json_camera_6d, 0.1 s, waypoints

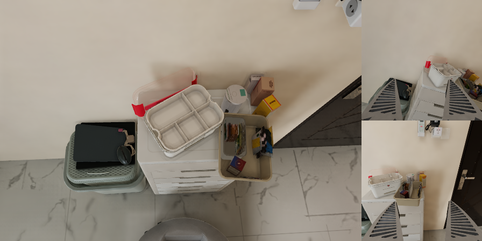R 316 332 623, 0 -72 70, 100 1 1, 119. L -205 312 588, -1 -74 67, 96 -19 -20, 119. Base. Camera 931, 3 -38 -92
{"right": {"position": [0.316, 0.332, 0.623], "rotation": [0.016, -0.696, -0.718, 1.000, 0.007, 0.015], "gripper": 0.119}, "left": {"position": [-0.205, 0.312, 0.588], "rotation": [-0.279, -0.643, -0.713, 0.960, -0.192, -0.203], "gripper": 0.119}, "base": [0.000, 0.000, 0.000]}

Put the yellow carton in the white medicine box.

{"right": {"position": [0.316, 0.332, 0.622], "rotation": [0.015, -0.696, -0.718, 1.000, 0.007, 0.014], "gripper": 0.119}, "left": {"position": [-0.205, 0.312, 0.588], "rotation": [-0.279, -0.643, -0.713, 0.960, -0.192, -0.203], "gripper": 0.119}, "base": [0.011, 0.011, -0.007]}
